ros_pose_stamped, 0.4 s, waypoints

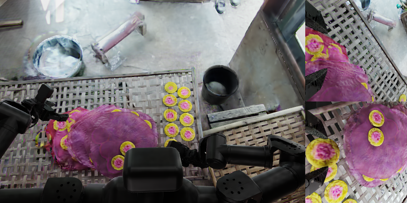R 213 -72 59, 21 49 -85, 91 -42 -2, 71. L 410 461 160, 34 -24 -91, -57 -82 0, 87. Camera 31 -18 1283, 36 2 -93, 1 -100 -2
right_pose: {position: {x: 0.2130, y: -0.0720, z: 0.0594}, orientation: {x: -0.810, y: -0.516, z: -0.229, w: 0.156}}
right_gripper: {position: 0.0711}
left_pose: {position: {x: 0.4096, y: 0.4611, z: 0.1601}, orientation: {x: 0.932, y: -0.293, z: 0.205, w: 0.066}}
left_gripper: {position: 0.0874}

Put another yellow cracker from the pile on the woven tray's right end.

right_pose: {position: {x: 0.2406, y: -0.1711, z: 0.0311}, orientation: {x: -0.836, y: -0.482, z: -0.221, w: 0.144}}
right_gripper: {position: 0.0682}
left_pose: {position: {x: 0.4096, y: 0.4611, z: 0.1603}, orientation: {x: 0.932, y: -0.293, z: 0.205, w: 0.066}}
left_gripper: {position: 0.0876}
